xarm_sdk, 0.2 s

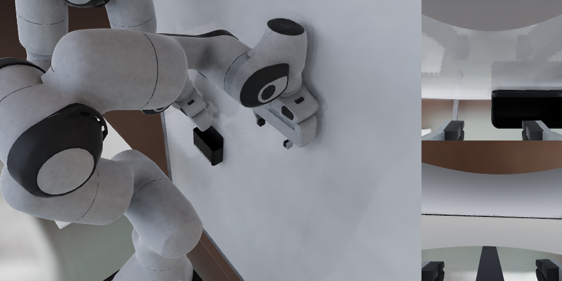R 337 -257 496, 4 -1 -100, -3 -100 1, 78. L 367 110 249, 29 -2 -96, -7 -100 -1, 48. Camera -191 -673 1172, 43 53 -73, 78 -63 0
right.set_servo_cartesian([336.6, -256.6, 496.4, 179.5, -2.4, -1.8])
right.set_gripper_position(850)
left.set_servo_cartesian([366.7, 109.9, 249.1, -179.7, -16.9, -4.3])
left.set_gripper_position(518)

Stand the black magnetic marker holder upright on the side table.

left.set_servo_cartesian([370.3, 109.2, 243.5, -179.8, -16.9, -4.3])
left.set_gripper_position(523)
